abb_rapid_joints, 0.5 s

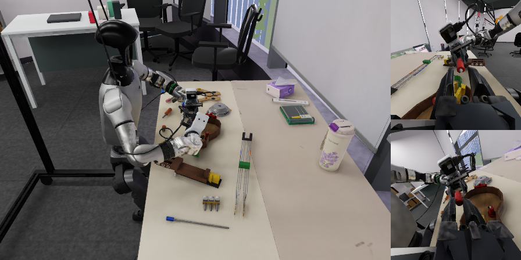R joints -34 -48 30 2 64 22 59, 258 -17 126, -1 100 -2, 89 -1 -45, 14. L joints -39 50 -54 10 -59 -25 -55, 257 14 125, 2 -100 4, -100 -2 -3, 26. Camera 257 -963 768, 1 81 -59, 100 -2 0
T_ROB_R: MoveAbsJ [-33.8,-48.3,30.2,1.8,63.5,22.1,58.8], vmax, fine, tool0;
T_ROB_R: g_MoveTo 14.1;
T_ROB_L: MoveAbsJ [-39.3,49.9,-53.6,10.0,-58.6,-25.3,-55.0], vmax, fine, tool0;
T_ROB_L: g_MoveTo 25.5;

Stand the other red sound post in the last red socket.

T_ROB_R: g_MoveTo 0.0;
T_ROB_L: MoveAbsJ [-39.7,49.9,-53.6,9.5,-58.6,-25.0,-54.7], vmax, fine, tool0;
T_ROB_L: g_MoveTo 25.9;
